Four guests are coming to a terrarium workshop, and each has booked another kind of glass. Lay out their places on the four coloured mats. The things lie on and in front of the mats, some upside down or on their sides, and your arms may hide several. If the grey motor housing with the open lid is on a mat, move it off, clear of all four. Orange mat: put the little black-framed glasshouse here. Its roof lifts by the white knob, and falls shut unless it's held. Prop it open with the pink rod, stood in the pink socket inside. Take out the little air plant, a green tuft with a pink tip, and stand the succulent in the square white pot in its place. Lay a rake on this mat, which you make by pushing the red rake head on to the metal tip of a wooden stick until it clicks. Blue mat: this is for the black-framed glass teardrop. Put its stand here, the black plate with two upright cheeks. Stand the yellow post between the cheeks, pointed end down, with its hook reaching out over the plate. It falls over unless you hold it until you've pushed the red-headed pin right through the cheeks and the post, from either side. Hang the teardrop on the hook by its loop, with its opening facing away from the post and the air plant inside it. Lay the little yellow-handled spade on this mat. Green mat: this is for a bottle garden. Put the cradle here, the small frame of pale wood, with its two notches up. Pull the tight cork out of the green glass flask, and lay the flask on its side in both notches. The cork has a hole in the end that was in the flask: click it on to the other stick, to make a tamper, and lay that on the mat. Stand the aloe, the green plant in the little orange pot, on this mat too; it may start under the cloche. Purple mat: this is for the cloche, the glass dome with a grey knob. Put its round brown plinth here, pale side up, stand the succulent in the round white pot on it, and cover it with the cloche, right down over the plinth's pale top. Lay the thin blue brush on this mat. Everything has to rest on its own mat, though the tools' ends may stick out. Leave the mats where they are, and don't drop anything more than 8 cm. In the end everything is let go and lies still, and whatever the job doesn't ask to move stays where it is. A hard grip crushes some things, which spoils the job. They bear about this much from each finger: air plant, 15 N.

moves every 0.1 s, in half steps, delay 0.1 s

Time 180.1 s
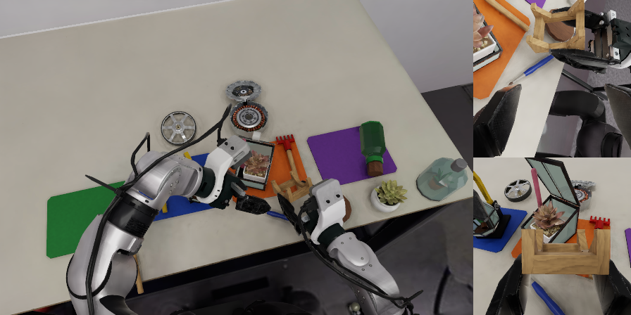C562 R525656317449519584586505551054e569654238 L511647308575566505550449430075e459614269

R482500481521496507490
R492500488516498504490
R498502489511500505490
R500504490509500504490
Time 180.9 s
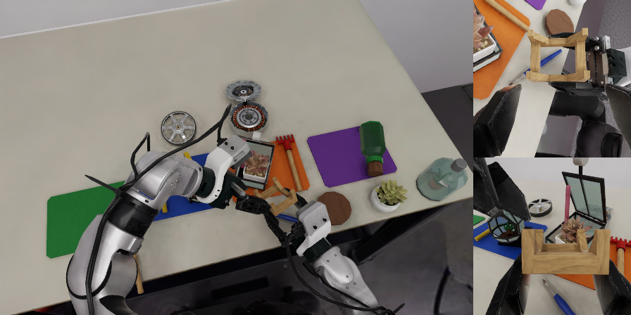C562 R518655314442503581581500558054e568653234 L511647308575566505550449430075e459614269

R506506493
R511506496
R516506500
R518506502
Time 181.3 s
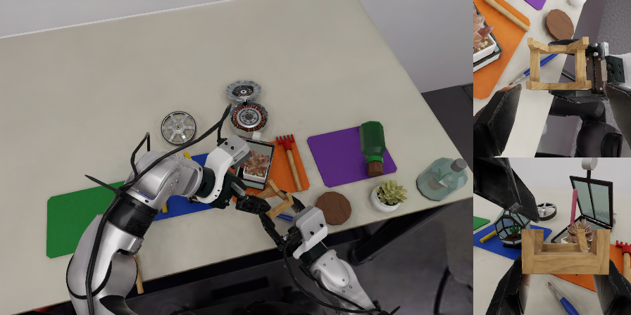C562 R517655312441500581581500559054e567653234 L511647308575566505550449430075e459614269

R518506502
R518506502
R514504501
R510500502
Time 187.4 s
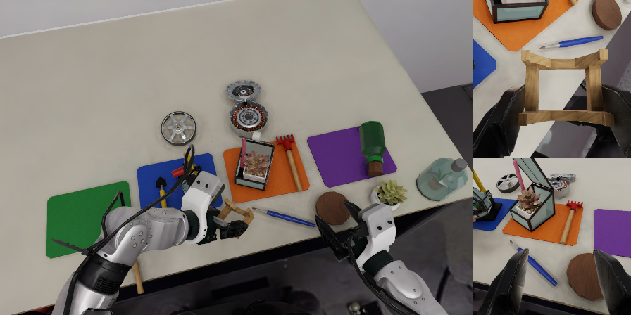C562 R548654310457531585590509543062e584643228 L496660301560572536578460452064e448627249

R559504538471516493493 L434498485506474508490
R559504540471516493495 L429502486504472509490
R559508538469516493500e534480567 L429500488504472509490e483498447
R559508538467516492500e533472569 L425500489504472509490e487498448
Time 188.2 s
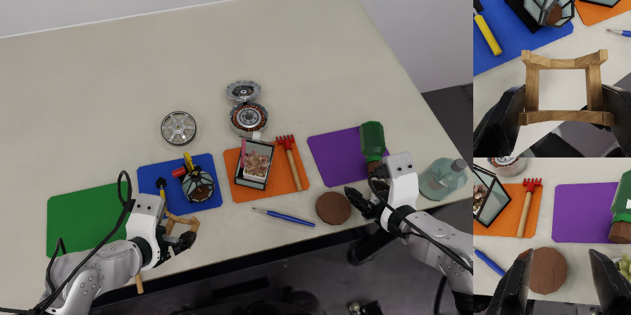C562 R563655323473561574596511526052e592637251 L470661296535577554593471479064e442624232

R536502523479512495500 L439500496502480509490
R531508517479512495500 L437500498502480509490
R530506519479514495500 L429502498502478511490
R537502527475516494500 L407506495501472515490
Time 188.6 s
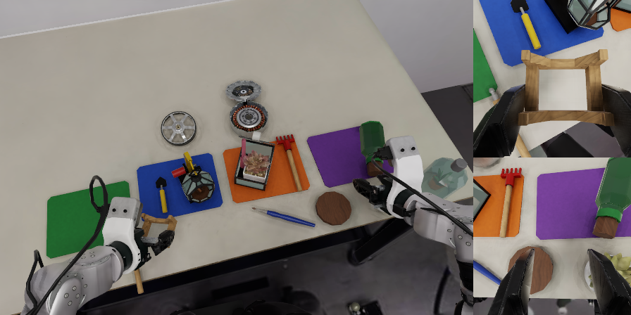C562 R567657326478570568597511520051e592633258 L460661296526577558596476489064e441622229

R529504517481512496500e507464530 L433502497500480510490e501500486
R527508514481512496500e506464526 L430502500502478511490e500502492
R527508516481516496500 L422504499500476510490
R529506525478518497500 L404506499499472514490
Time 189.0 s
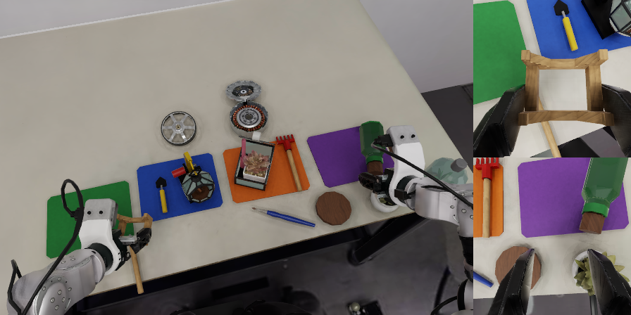C562 R571659329486580558599508512051e592628265 L447662296513578561598481503064e441621227

R525504516484514498500 L429504498499478512490
R528508513482516496500 L430508500499478512490
R527508516481518494500 L421510503501476513490
R528508521479520495500 L405514503501470515490
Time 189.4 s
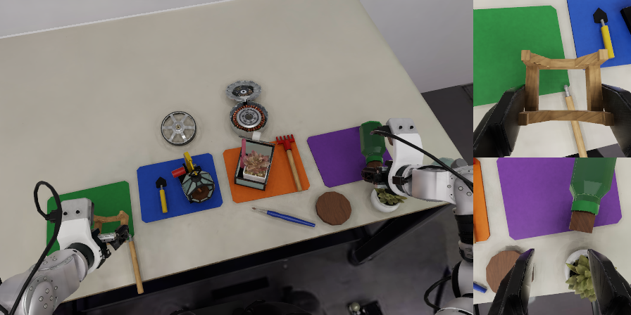C562 R574661331493586550600505505051e590626270 L437662298502578563598487514064e441621227

R522510511484516498500 L433514499498480510490
R524514510482516496500 L434518499498480510490
R525512518481518494500 L426526501497476512490
R526514520479522493500 L416530501499472514490
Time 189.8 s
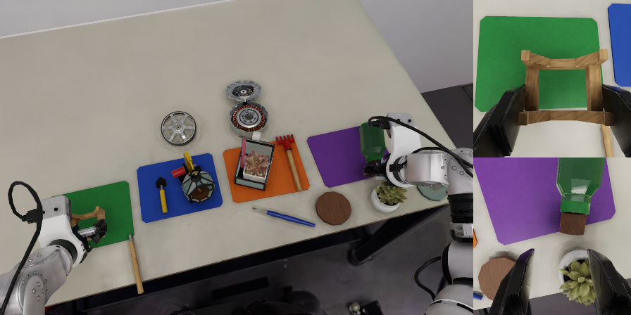C562 R576665334500592539600502496051e586623277 L424665300488577563596492528064e441623230

R524512510484516496500 L422534499499474512490
R518506502492510498500 L433536495497478512490
R512494503 L444534495498482510490
R505486507503504503500e507484497 L454526494496486509490
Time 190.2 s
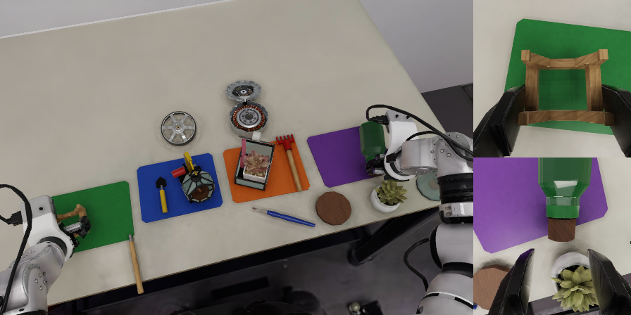C562 R579668333504595532600498491051e583620281 L415670302478576562592496539064e442625234

R502486509503504503500e509484498 L469526491496490507490
R500486510505504505500 L482526490497494505490
R498492508503502505500 L488526489
R503492505 L488524489
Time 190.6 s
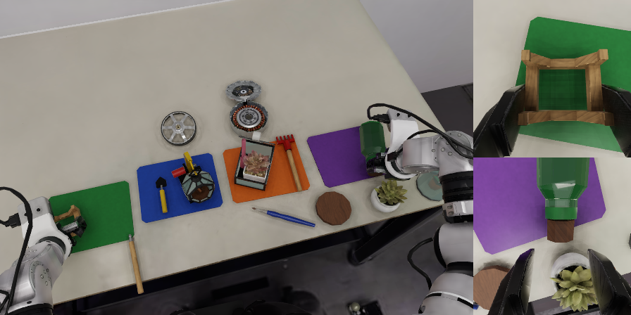C562 R579667334503594533600500491051e584619280 L413673302475575561591497542064e443627236

R505494503 L488518489
R504498499 L490518490
L492516492
L494518492
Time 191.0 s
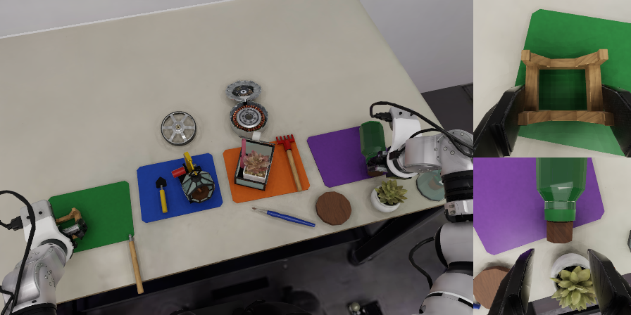C562 R580666334503594534599500490051e584618280 L413676302475576560591497542064e444628236

L492512492
L492506492
L492504492
L494502492
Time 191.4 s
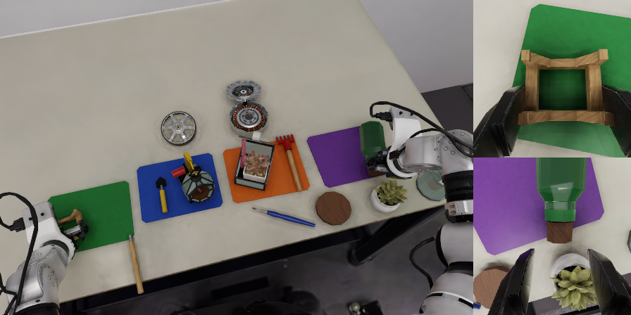C562 R579666334503594534599500490051e584618280 L413677302474575560591497542064e444628236

L494502492497500503520
L494502492497500503520
L494502492498500502517
L495502493
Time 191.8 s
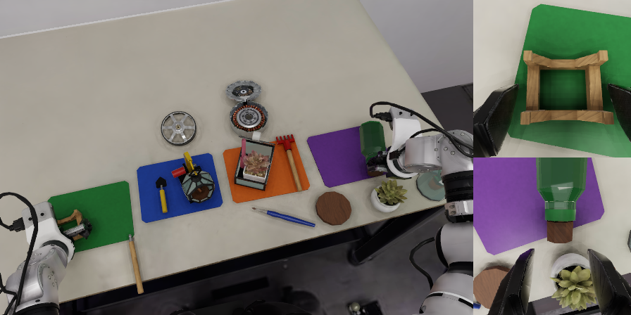C562 R579666334503594534599500490051e584618280 L412677301474576560591498542082e444628236

L497502495
L497502495
hold
hold
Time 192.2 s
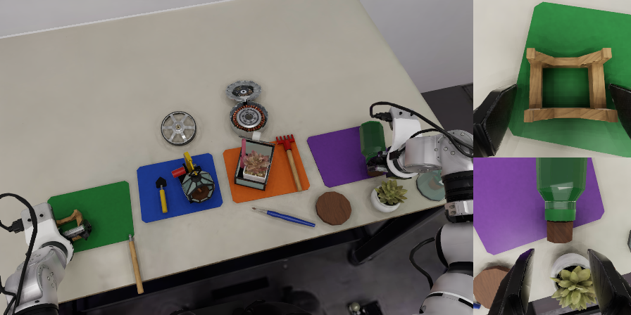C562 R579666334502594534600501490051e583619281 L411677300474576560591498542082e444627236

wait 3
R500522508500500498495 L502484500
R501542515500500498495 L502470498
R506554518 L506456501
R506550520 L509452504
R507540516 L509468504
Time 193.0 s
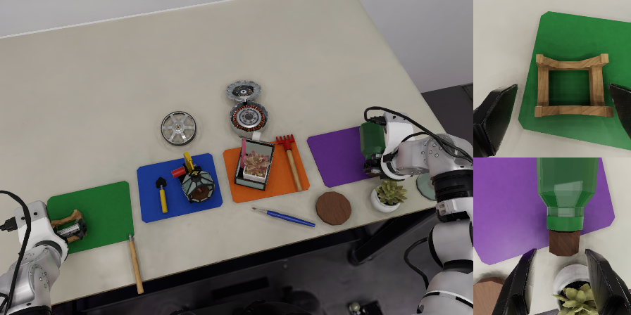C562 R578673337502594534600501490047e581620282 L411672300473576559591500542082e443626235

R508534512 L509482504
R506520508 L507494506
R503510505 L505494505
R503502503500500498460 L503496503
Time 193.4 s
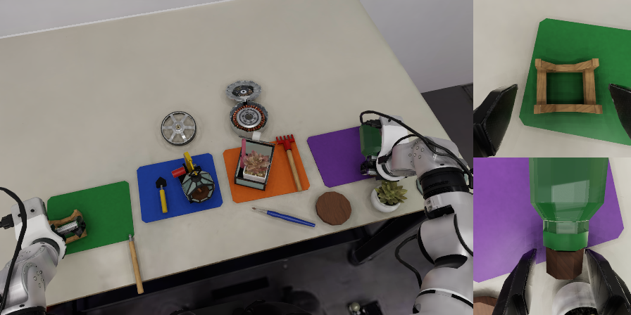C562 R579677338503594534599501489047e579620284 L412670300473576559591499542082e442625234

R500500502500500498460 L503496503
R500500502500498498468 L503496503
R500500502500498498472 L502498502
R498500500500498500472
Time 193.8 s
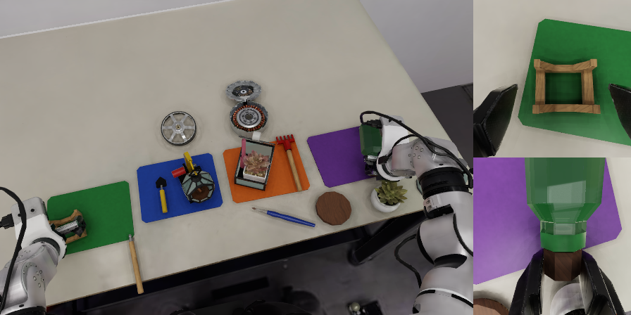C562 R580678338504594534599500490030e579620284 L412669300474576560591498542082e442625234

R498500500500500500472
R498494500
R500486500
R500480500
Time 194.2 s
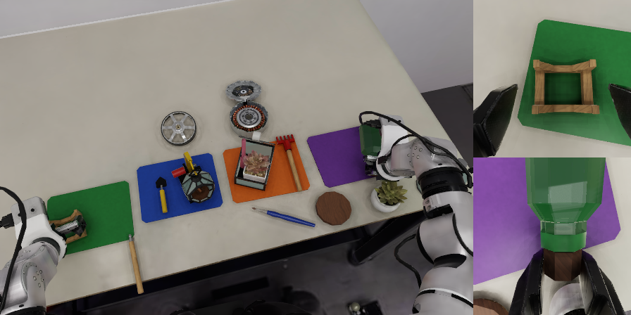C562 R580677338505594533600499490030e579620284 L412669300474576560591498542082e442625234

R500476502
R499474506
R499474506
R499474506
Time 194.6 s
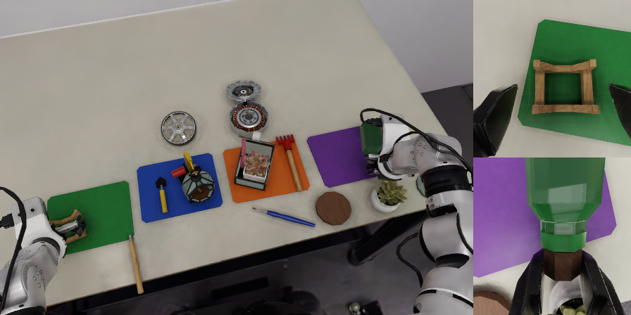C562 R580674338505594533600498490030e579619284 L412670300474576559591498542082e442625234

R499474504
R499480504
R499484504
R499488506
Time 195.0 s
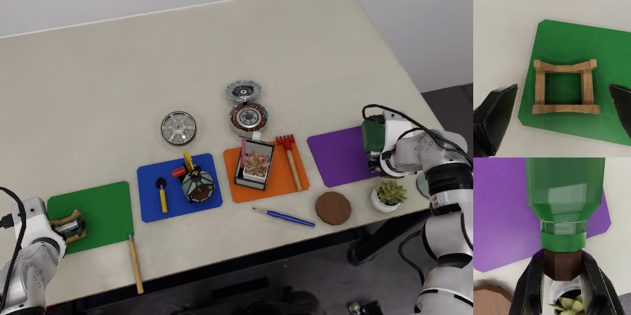C562 R580672338505594533600498490030e580618284 L412670300474576559591498542082e442625234

R499490506
R501492506
R501492506
R501494504
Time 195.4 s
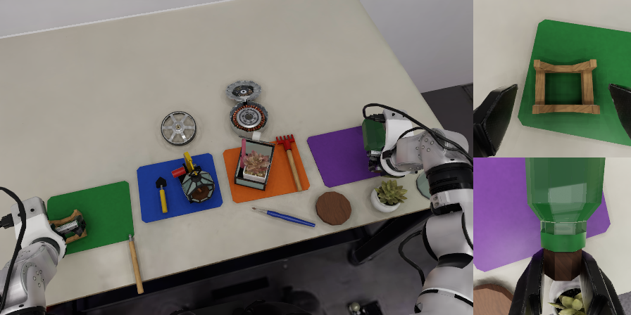C562 R580671338504594533600499490030e580618284 L412670300474576559591498542082e442625234

hold
hold
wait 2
R474496498504496509490 L527488506502502500500
R449490497510492519490 L555474511504504501500
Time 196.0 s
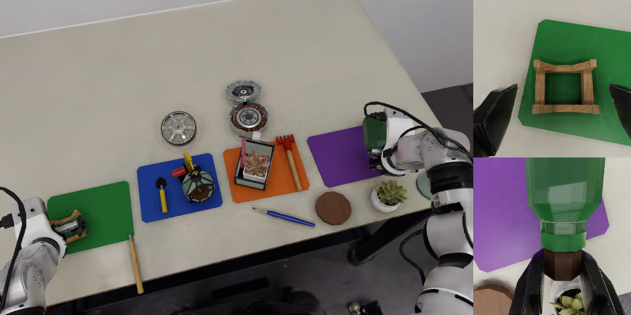C562 R578671338502594535600501491030e581619282 L414669300473576559591499542082e442625233

R429482496512488527490 L576464515506506499500
R424478493516486530490 L584462517509508498496
R423478486516486528490 L585464515511510496500
R426480481516486528490 L585466513513510497500
